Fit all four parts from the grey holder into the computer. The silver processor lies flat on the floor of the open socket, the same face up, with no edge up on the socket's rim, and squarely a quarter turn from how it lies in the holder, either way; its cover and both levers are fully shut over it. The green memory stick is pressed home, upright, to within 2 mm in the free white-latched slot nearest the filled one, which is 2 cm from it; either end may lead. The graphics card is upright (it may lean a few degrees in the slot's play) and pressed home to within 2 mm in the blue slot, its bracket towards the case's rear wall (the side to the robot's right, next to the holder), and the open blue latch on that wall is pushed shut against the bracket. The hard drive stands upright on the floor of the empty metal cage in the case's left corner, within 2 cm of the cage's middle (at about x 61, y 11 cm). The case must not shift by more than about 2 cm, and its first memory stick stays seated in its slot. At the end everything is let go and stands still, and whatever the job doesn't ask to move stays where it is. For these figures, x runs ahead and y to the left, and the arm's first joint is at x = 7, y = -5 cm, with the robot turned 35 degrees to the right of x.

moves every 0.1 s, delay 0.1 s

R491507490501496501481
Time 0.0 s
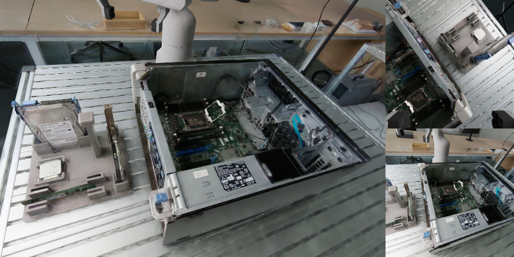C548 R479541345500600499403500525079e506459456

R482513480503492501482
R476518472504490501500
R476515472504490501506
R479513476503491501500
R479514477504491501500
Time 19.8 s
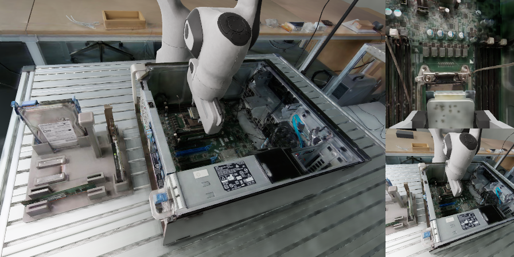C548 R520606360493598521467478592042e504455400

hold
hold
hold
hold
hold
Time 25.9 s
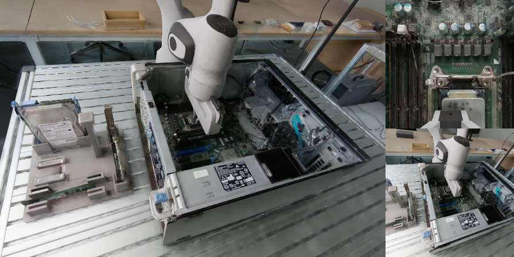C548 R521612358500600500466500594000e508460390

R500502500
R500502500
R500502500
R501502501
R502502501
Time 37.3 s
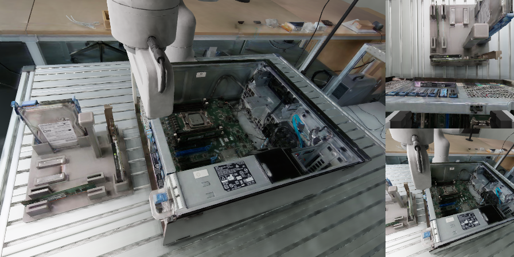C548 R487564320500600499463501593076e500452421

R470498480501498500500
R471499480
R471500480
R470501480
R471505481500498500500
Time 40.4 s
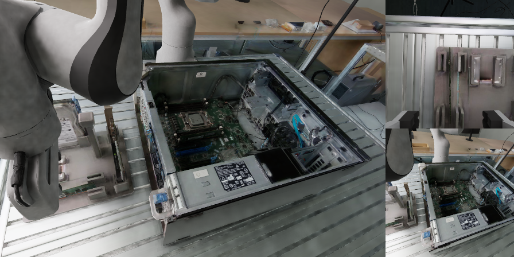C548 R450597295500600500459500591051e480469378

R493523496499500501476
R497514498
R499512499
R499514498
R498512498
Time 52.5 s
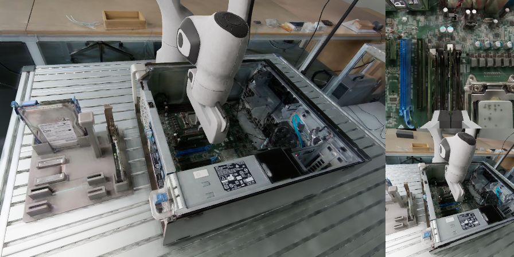C548 R522607346498600499466500594001e506458394

R499500501499500503499
R499500502
R499500502500500502499
hold
R500501500
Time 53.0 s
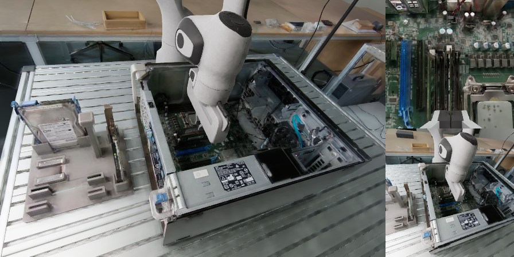C548 R522607346494600498466500594001e507458394

R500502499501500499499
R500502499
Re505501499
Re505500501
hold
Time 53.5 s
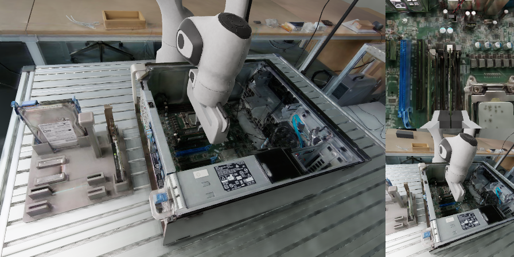C548 R522607346495600498466500594001e507458394

hold
hold
R501501500501500497499
R501503500502500495499
R501503500501500496499
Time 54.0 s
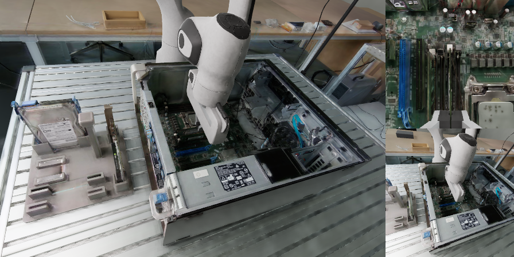C548 R522607346497600499466500594001e508458394

R501504501
R501503501
hold
hold
hold
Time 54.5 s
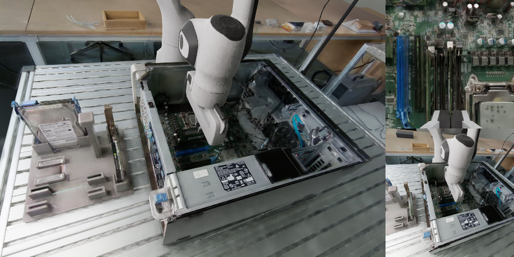C548 R522608346500600500466500594001e507459392

hold
R500502500
R500502500
hold
hold
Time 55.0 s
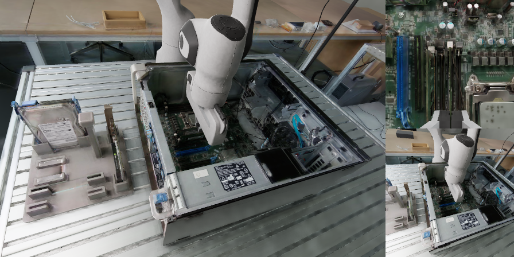C548 R522608346499600500466500594001e507459392

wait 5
R500501500500500500514
R500501500500500500508
R500493500500499500507
R502483498
R499461497500491499500
R495446498500483500500
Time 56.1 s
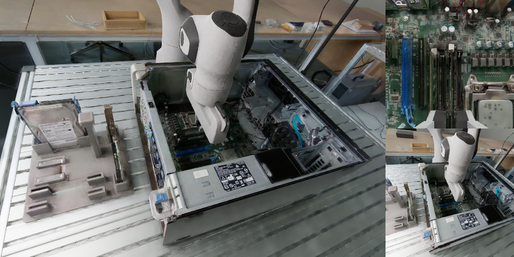C548 R522604346500600500463500593009e505457398

R491442495500481500500
R490449493501481500500
R488458489501482499500
R487459487501482499500
R484465488501481498500
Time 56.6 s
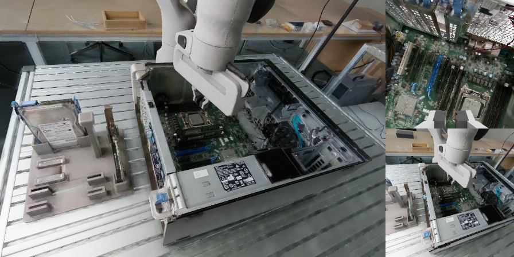C548 R517579341500600500434500575009e499452427

R480470488501481497500
R475479486501481496500
R474482487501482495500
R472488486501483494500
R471492485501483493500
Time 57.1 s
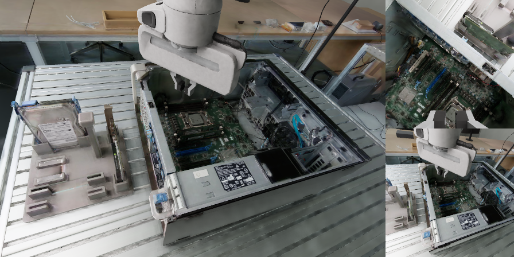C548 R504566334506600502412504548009e494452432

R471497485501483493500
R472498485501484493500
R471497485501484492500e500500479
R470497485500484492500
R470497484499485492500
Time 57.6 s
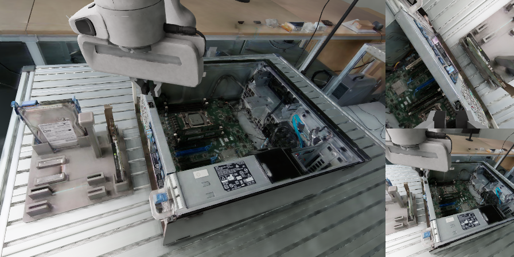C548 R488565326516598507403515519009e491452423

R471497485499485492500
R472498485499484491500
R472499484499484491500
R473505484498484491500
R474510485498484490500
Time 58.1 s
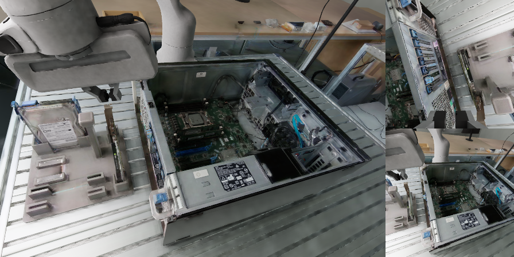C548 R471565318527596512405528491009e491454409

R482522489498486491500
R490529492498489492500
R496529494497491493500
R498516495498495495500
R501511497499497497500
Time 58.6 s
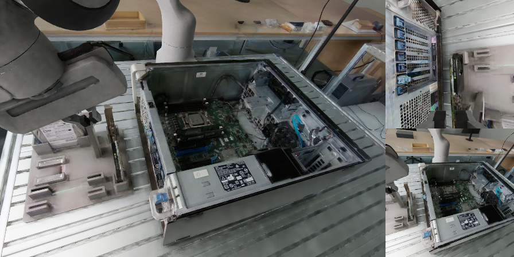C548 R463578314536592516413540470009e492459391

R506511499499497497500
R506515499499498497500
R503513499
R504508499499499498500
R504505498
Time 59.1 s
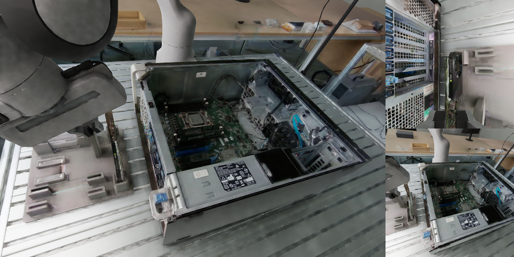C548 R464585315539591517416542467009e492462385

R504506499
R503506498498499499500
R504506498
R503506499499499498500
R503503499
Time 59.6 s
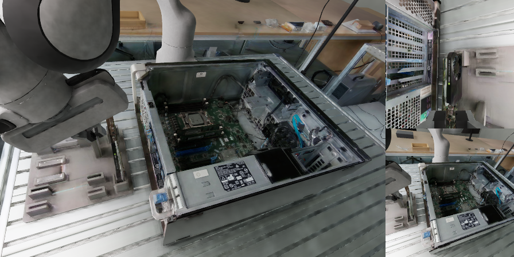C548 R464589315539590517417543466009e492463383

R503499498
R503497498
R503497499
R503497499
R503497499
R502498499
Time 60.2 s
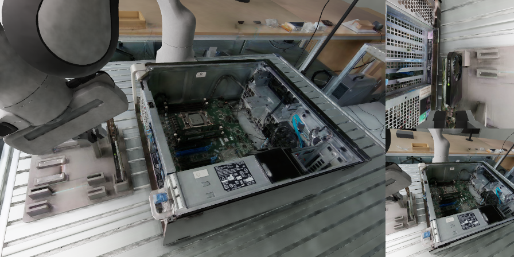C548 R465589314540590517417544465009e492464382

hold
hold
hold
R503510502497500506540
R506520504495500512540
R509526506494500514533
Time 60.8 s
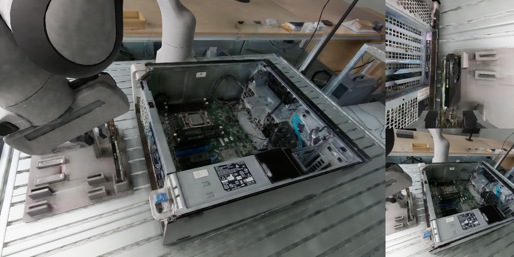C548 R465593315534593513414536463044e493464382

R507520504495500511512
R500512500497501507500
R500510500498501506500
R501511499498500506500
R502510500498500505500
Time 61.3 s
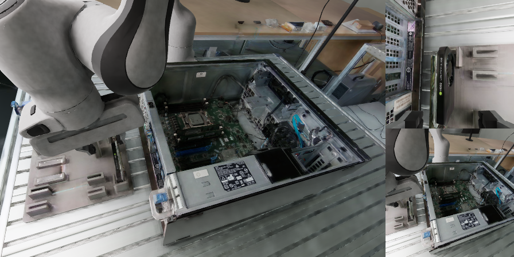C548 R467600316521597508410522462053e496464382

R501508501498500504500
R500505499
R501506500499500503500
R500507499
R500508500499501503500
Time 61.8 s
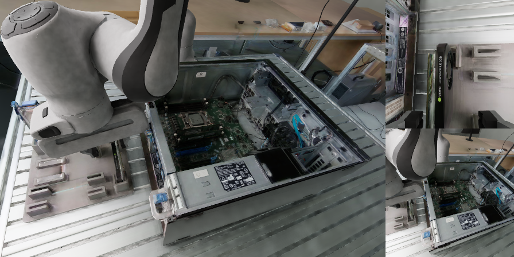C548 R468603316515599505409516461053e497465380

R500505499
R500502499
hold
hold
hold
R500500499500500500460
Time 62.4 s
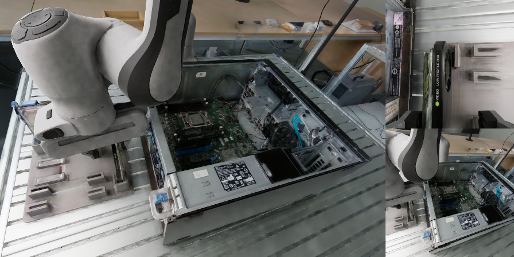C548 R468605316513599504409514462053e498465379

R500501500500500500460
R500501500500500500460
R499501500500500501482
R499501500500499501486
R499501500500499501485
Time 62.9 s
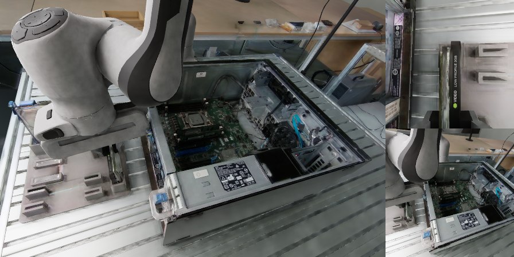C548 R468604316514599504409514462015e498465379

R499501500500499500485
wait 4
R498491500
R497481499
R498462499
R500450500500499500490
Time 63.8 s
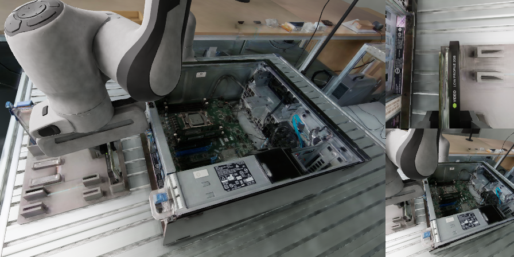C548 R467600315513599504409514461015e497463383

R507446504499492503490
R513449506497486505490
R516458507497484505490
R513465507498483503490
R509472505499482503490
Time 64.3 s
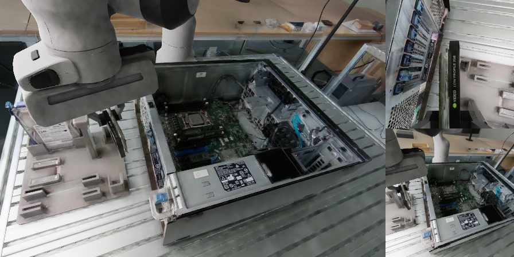C548 R472575316507600502419506442015e492454407

R511474504498482503490
R513477505499482502490
R513479506499481501490
R516482505499481501490
R519484506499482502490
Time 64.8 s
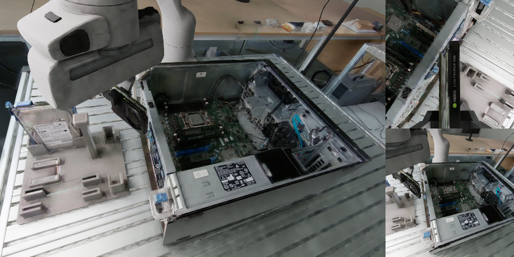C548 R477563318502600501444502417015e489452419

R525487508500482501490
R528489509500481500490
R531494509500483499490
R533498510500484499490
R534499509500484499490
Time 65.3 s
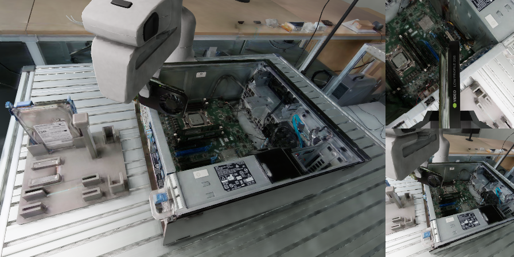C548 R492559321502600501475501403015e487452427

R534498509500485499490
R534498509500485499490
R534499510500485498490
R534499509500485498490
R533499509500485498490
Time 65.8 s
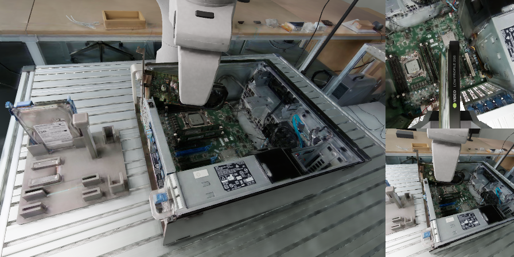C548 R510559326503600501504501400015e487452429

R532505509499485498490
R531511509499485498490
R518524505499489499490
R508533500500493500490
R501535498500495499490
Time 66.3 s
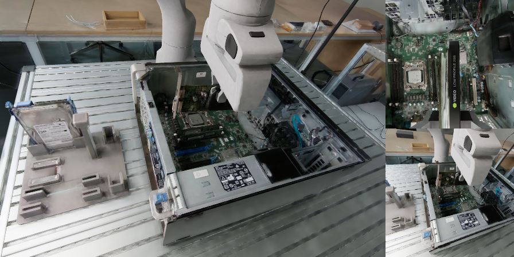C548 R523566330504600502529500404015e489452425

R500533499500497499490
R498531499499498499490
R496531499
R498520499
R500514499
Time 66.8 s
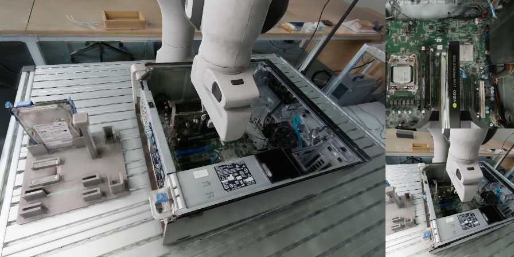C548 R522583329504600502533500406015e498453411

R500512499
R499516500
R500514500500499500490
R500509500
R500507499
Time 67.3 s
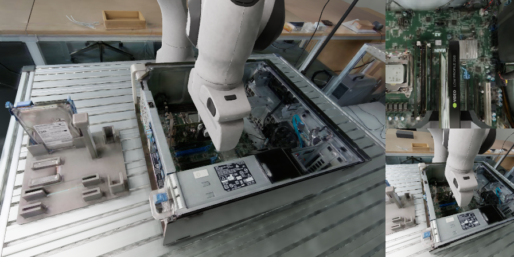C548 R521590329505600502533500406015e503454404

R500507499
R501506500
R501506500
R501506500
R501504500
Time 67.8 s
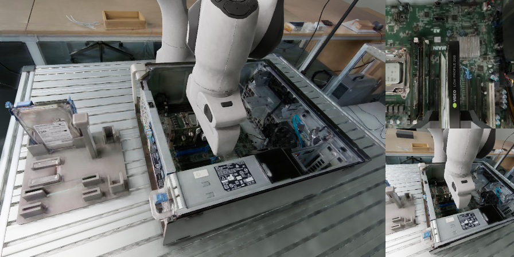C548 R521594329505600502534500406015e506455401

hold
R501498500
R501498500
hold
hold
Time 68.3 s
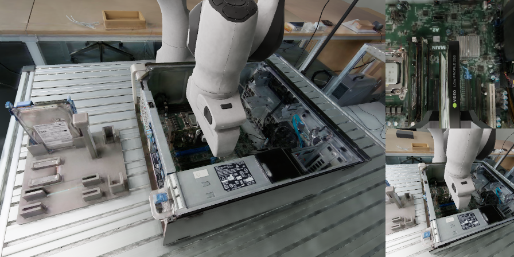C548 R521594328505600501534500406015e507456400

hold
hold
R498502500500500499490
R495504499501500498490
R493505498501500497490
R494505497
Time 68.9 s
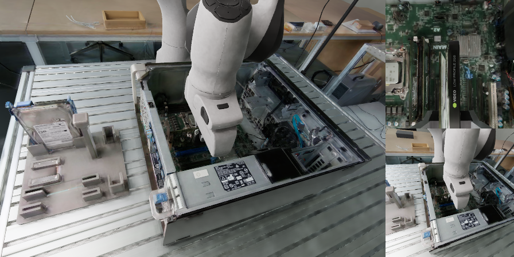C548 R520595329507600502534500406015e507456400

R498503497
R498504498
R497505498
R495507497
R497507497
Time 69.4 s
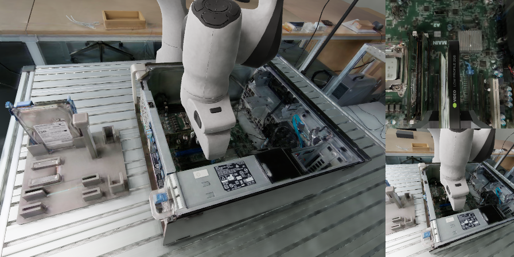C548 R518597328508600503534500406015e508457398

R498508498
R499505498
R499505498
R500505498
R500506499
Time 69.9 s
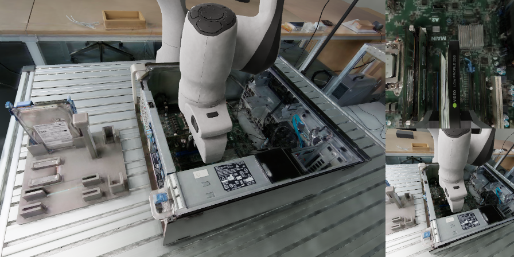C548 R517599327508600503534500406015e510458395

R500506499
R499505499
R498505498
R498506498
R498507499
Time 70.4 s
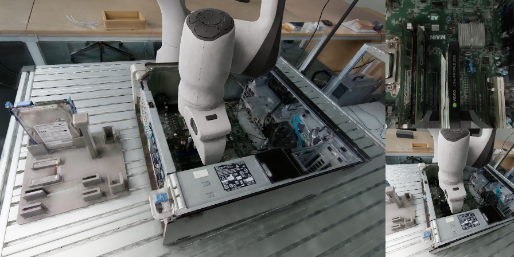C548 R517601327509600503534500406015e511459394

R500505499
R500504500
R500504500
R499504500
R500500500
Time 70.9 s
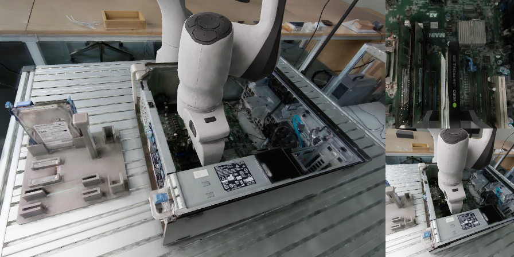C548 R517602327509600503534499406015e511459393

hold
hold
hold
hold
R500500500500500500536
R500500500500500499536
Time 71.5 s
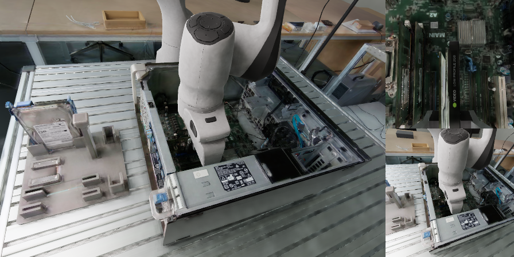C548 R517602327508600503534500406018e512459393

R500500500500500499532
R500500500500500500510
hold
hold
hold
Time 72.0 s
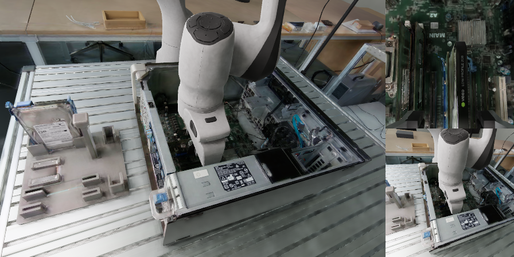C548 R517602327508600503534500406050e510459394

R498480500
R497459500
R495443503500500501500
R492443504
R483455501
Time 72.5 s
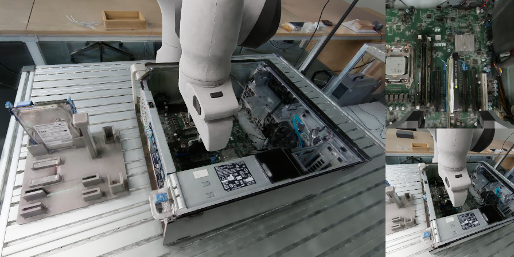C548 R516585327508600502534499406050e499454407

R475462499
R467480498501500499500
R466491498502499498500
R468499497502499497500
R468499495501500497500
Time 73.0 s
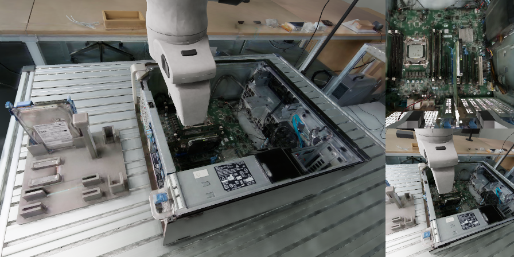C548 R502571326510599503534500406050e488452421

R467500495501500497500
R467502496502499497500
R472510496502499497500
R476517496501500497500
R488526499
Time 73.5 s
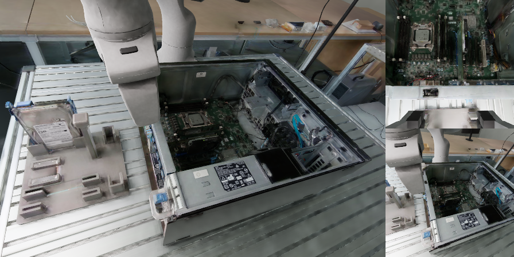C548 R484574324516599506534500406050e488453416

R498525499
R504522499
R503516500
R503511501
R504509501
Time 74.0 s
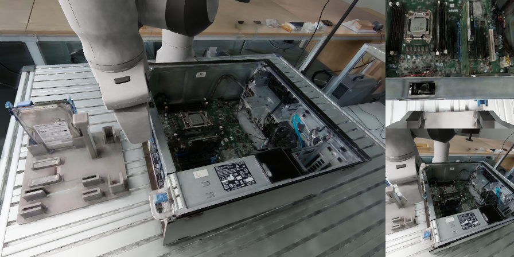C548 R484583324517598506534500406050e493454407

R502510500
R500508499
R502506500
R503505500
R502505501
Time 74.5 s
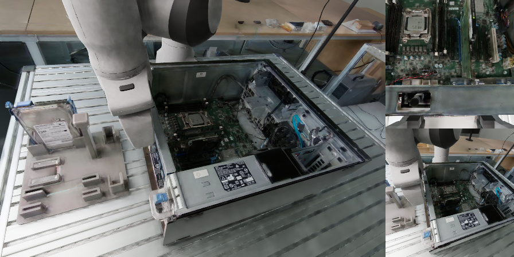C548 R485587324517598505534499406050e495454404

R503505501
R503503501
R503503500
R503503500
R501502500
